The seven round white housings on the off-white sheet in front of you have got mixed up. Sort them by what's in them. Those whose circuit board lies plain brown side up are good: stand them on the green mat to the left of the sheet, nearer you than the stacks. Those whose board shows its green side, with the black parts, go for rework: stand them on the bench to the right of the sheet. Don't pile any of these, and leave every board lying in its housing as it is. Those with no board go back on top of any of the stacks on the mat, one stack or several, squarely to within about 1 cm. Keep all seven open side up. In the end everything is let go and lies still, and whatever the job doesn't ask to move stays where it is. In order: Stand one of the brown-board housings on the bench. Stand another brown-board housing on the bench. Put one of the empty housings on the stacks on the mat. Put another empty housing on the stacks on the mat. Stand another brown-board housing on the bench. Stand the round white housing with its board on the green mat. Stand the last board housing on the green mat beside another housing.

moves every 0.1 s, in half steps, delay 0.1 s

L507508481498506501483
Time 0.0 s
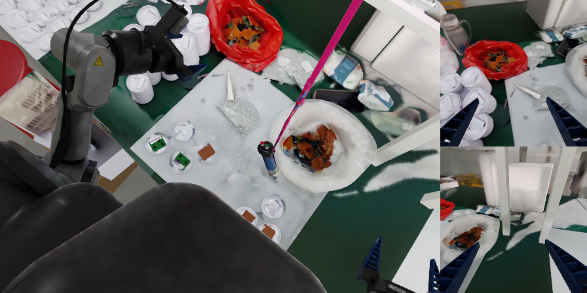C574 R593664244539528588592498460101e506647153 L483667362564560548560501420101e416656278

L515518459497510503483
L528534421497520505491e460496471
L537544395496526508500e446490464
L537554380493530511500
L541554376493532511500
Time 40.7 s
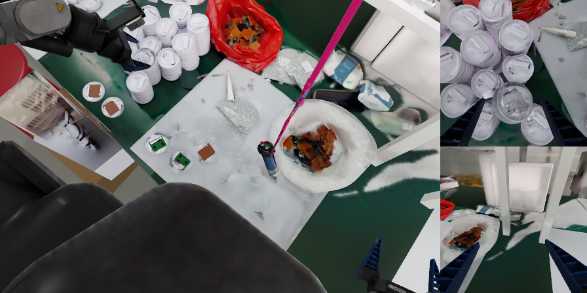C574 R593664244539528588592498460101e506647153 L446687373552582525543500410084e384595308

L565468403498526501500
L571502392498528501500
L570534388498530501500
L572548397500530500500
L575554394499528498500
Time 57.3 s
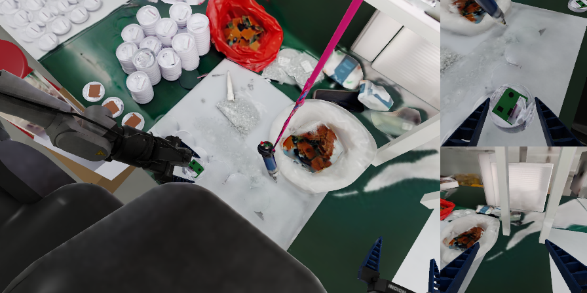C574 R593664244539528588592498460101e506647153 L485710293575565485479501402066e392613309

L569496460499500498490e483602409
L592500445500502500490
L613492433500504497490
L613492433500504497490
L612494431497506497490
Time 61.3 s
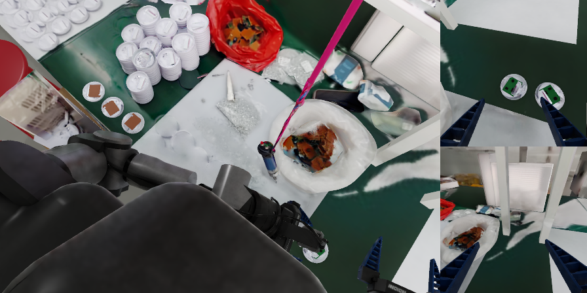C574 R593664244539528588592498460101e506647153 L552699246571564471462500407083e440655286

hold
hold
hold
hold
hold
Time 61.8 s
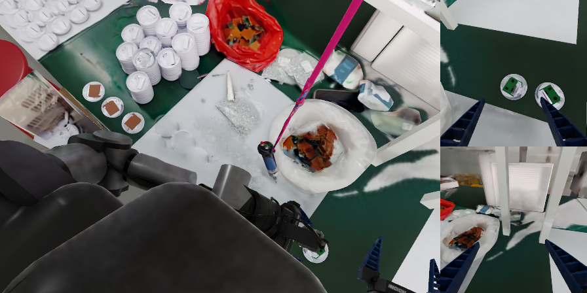C574 R593664244539528588592498460101e506647153 L552699246571564471462500407083e440655286

done
